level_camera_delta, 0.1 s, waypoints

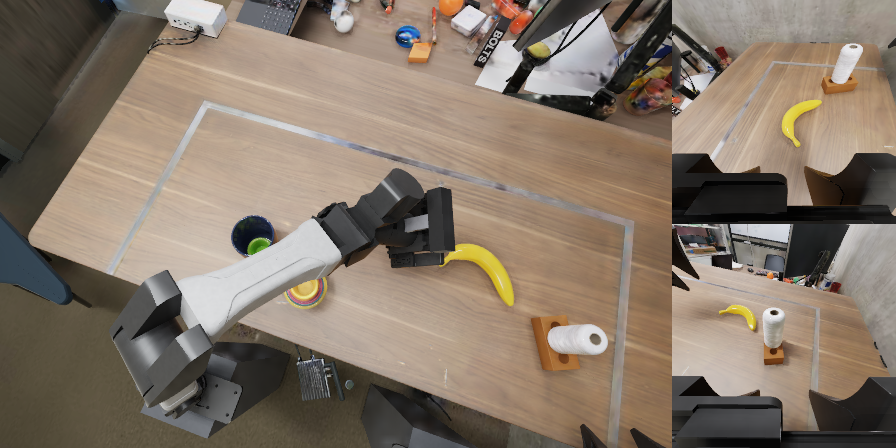R 445 671 -135, 10 49 87, 99 -10 -6, 74. L 156 659 195, 79 61 9, 1 13 -99, 67. Camera 770, 0 95 32, 100 0 0

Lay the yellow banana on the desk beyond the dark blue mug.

R499500500500500500500 L598520498511546495499
